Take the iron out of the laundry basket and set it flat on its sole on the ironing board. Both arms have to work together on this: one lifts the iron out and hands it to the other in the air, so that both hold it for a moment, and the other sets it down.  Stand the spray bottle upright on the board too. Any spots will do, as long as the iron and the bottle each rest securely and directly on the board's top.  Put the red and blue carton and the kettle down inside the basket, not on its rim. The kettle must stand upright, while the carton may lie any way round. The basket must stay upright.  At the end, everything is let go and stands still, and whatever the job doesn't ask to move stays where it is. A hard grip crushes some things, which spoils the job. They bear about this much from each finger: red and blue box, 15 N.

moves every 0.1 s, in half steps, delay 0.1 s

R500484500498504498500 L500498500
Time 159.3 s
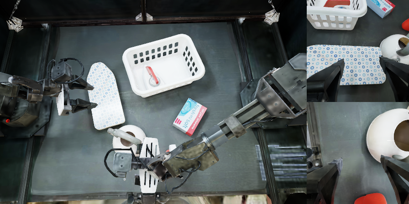C570 R486681260454589505506497600062 L451665314580559512529481406062

R502472498498510496500 L500496500
R506426496492530494500 L498490500500500502500
R508386494486550493500 L496486502
R529360492482574491500 L494476502494496502500
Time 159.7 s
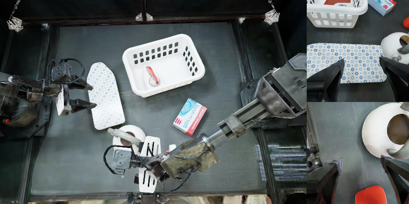C570 R488675262462592511522497597062 L450666314578561513529483406062

R547346487482588491500 L494470502492496504500
R571366480486596491500 L482470507490494505500
R587388479490598493500 L473470513488492507500
R599420483496598498500 L451472517483488517500
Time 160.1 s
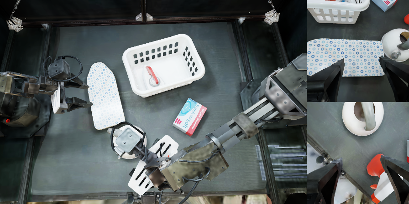C570 R499655262480595523575500566062 L446664315574567512531482407062

R607442486502598500500 L431476522479484525500
R591472489506582502500 L419480524479482525500
R571492490506564504500 L414486525481484525500
R540506496504536502500 L439486517487488515500
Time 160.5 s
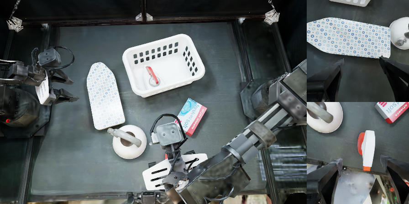C570 R514652261496594533599499517062 L431663319559580509542479412062

R522512501502516502500 L463488512492492508500
R510504501 L488486503
R506496498 L500484504
R506490496 L506486504
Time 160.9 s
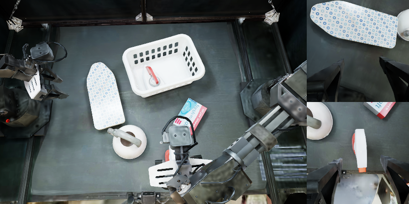C570 R516655261498594535599498510062 L425663320555583508547477415062

R506490496 L508486504
R506488496 L508486504
R504488496 L508486504
R504486496 L506486504
R506488496 L508486504
R506488496 L508488504
R504488496 L508486504
R504488496 L508486504
R506488496 L508486504
R504486496 L508486504
R504500500 L508486504
R506512502 L508486504
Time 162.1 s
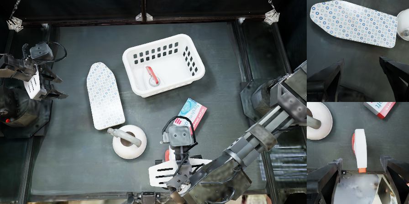C570 R516655261498594535599498510062 L425663320555583508546477414062

R506534508498498502500 L508486504
R505550510 L508486504
R503548512 L506490504
R501542512 L506492504
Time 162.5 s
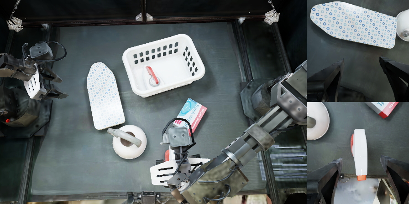C570 R517663262498594535599498512062 L426662320555583508546477414062

R501526510 L506490504
R500514506 L506492504
R500504504500502502460 L506492504
R500498502500502502460 L504492502
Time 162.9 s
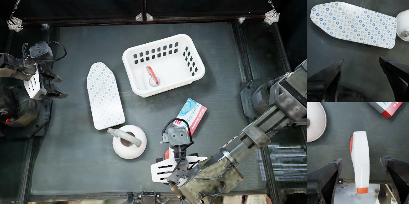C570 R517669264498594534599498512049 L426662320556583508546477414062

R500494502500502502460 L504492502
R500496504502502502471 L504492502
R500496504502502502472 L504492502
R500494504500502502472 L504492502
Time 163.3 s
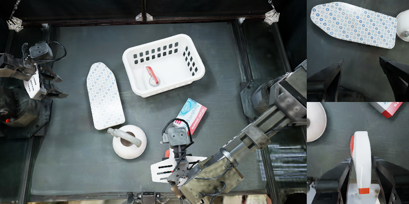C570 R517669264497594534599498512029 L426662320556583508546477414062

R500496504502502502472 L506492502
R498484506 L502498502
R496474506 L502498502
R485442509
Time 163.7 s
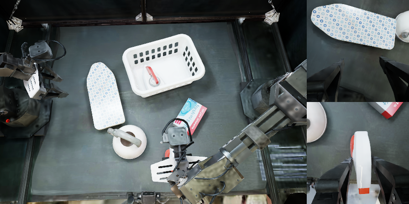C570 R517668264498594535599498511029 L426661321556582508546477414062

R475414509
R475414511
R477424509
R486448505
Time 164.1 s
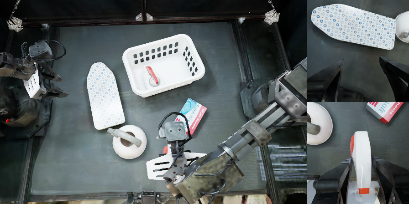C570 R515659266499594535599497511029 L426661321556582508546477414062

R492470502
R496480500
R496484500
R496484500
R494482498
R496482500
R496484500
R496484500
R496484500
R496484500
R496484498
R494482500
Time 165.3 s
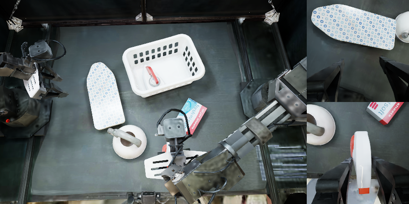C570 R514655266498594535599498511028 L426661321557582508546477414062

R498486500
R498488500
R498488500
R498488500
R498488500
R496488500
R498488500
R498488500
R498488500
R498488500
R496472500498496502490
R496460502496492502490
R481428513494480500490
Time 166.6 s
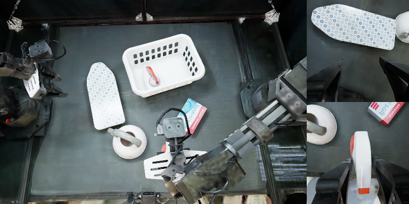C570 R513652266497594535599498514028 L426661321557582508546477414062

R465402524492468498490
R437388547490456497490
R418392564490446497490
R404416577492440502490
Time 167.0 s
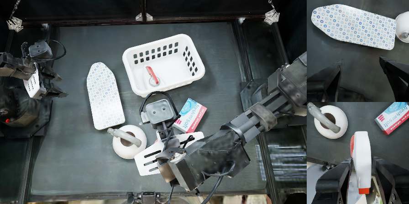C570 R504633273490596527591498542028 L426661321557582508546477414062

R397438581492438504490
R389462586493430512490
R383478592495424518490
R375510591501424520490
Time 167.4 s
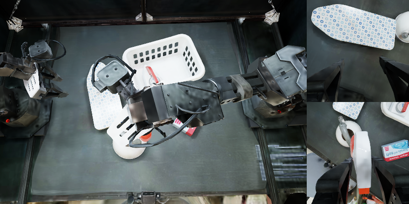C570 R485623288475596516562503578028 L426661321557582508546477414062

R373536585503426518490
R384576570505432510490
R397600556506438504490
R422614534504452498490
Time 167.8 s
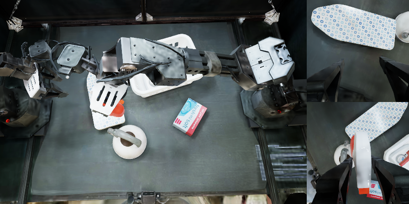C570 R468631302464593507526503597028 L426661321557582508546477414062

R439614519502462496490
R462598504502474494490
R476588495500482494490
R490576493498488496490
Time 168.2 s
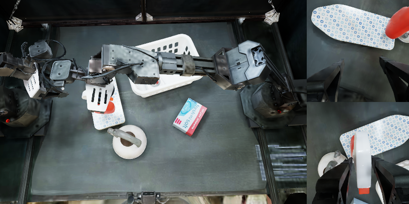C570 R458649307465594502502499600028 L426661321557582508546477414062

R494566494498492498490
R498552496
R498532498
R500516496
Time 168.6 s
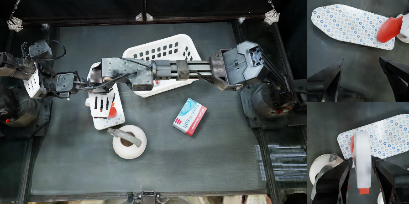C570 R457660306467594501499498600028 L426661321557582508546477414062

R502514496
R500512496
R500514496
R502512496
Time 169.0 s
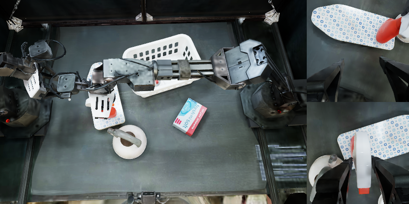C570 R457660306466594501499498600028 L426661321557582508546477414062

R502512496
R502512496
R502514496
R502512498
R502510496
R502512496
R502512496
R502512496
R502510496
R502510496
R502510496
R502512496
R502510496
R502510496
R502510496
R502510496498500498526
R500510498498500498526
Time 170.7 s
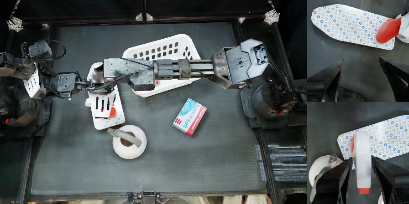C570 R457660306465594501499499600030 L426661321557582508546477414062

R502510496498500498521
R500508498
R502508500
R502510498
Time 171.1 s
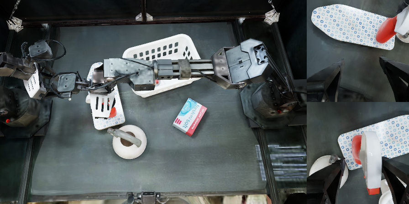C570 R457660306466594500499499600053 L426661321557582508546477414062

R500508498
R504494498
R508476500
R514434499502494498500
R518394499504488500500
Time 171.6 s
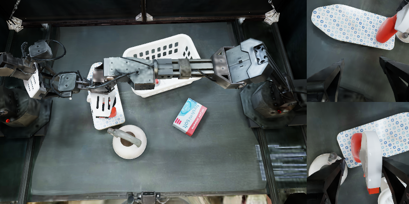C570 R458657307468595500498499600053 L426661321557582508546477414062

R539386514514460497490
R558402531523434491490
R579424552527416489494
R590434569529406490500
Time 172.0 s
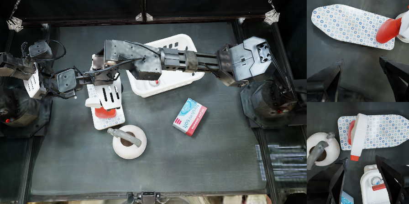C570 R466645309474597501467490594044 L426661321557582508546477414062

R598466575527402487500
R596490575525400485500
R594516569523400483500
R592530567521400481500
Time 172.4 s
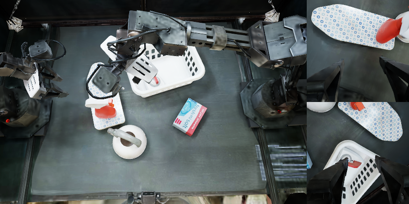C570 R485641324483599503411484543043 L426661321557582508546477414062

R589556565517398479500
R583574565515398479500
R565596554511410481500
R548608541509422482500
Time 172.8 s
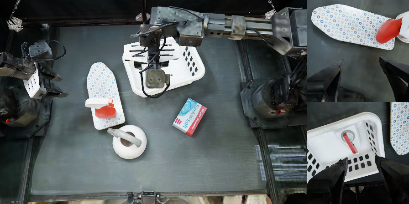C570 R499653335493600505403494478043 L426661321557582508546477414062

R527590522505452488500
R514566507502476492500
R506540500500490496500
R504526500500496494500
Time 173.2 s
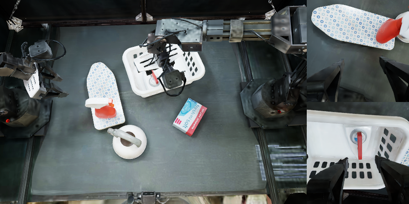C570 R502664338495600506410499457043 L426661321557582508546477414062

R504516500
R504514500
R502514498
R504514498
R504514498
R504514500
R502510498
R504514498
